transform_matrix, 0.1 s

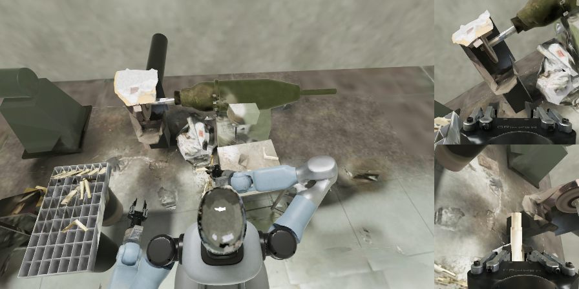R 457 61 188, 57 57 -59, 72 0 70, 17. L 297 411 176, 94 6 -34, -12 -85 -51, 42. Camera -150 13 1352, 55 -2 -83, -5 -100 -1
right matrix: -0.401 0.717 0.570 0.457 0.821 0.005 0.571 0.061 0.407 0.697 -0.590 0.188; gripper: 0.017
left matrix: 0.318 -0.125 0.940 0.297 -0.521 -0.851 0.063 0.411 0.792 -0.510 -0.336 0.176; gripper: 0.042

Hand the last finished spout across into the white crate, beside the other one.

right matrix: -0.407 0.712 0.572 0.458 0.817 0.004 0.576 0.063 0.408 0.702 -0.583 0.192; gripper: 0.000
left matrix: 0.211 -0.307 0.928 0.322 -0.651 -0.753 -0.101 0.355 0.729 -0.583 -0.359 0.187
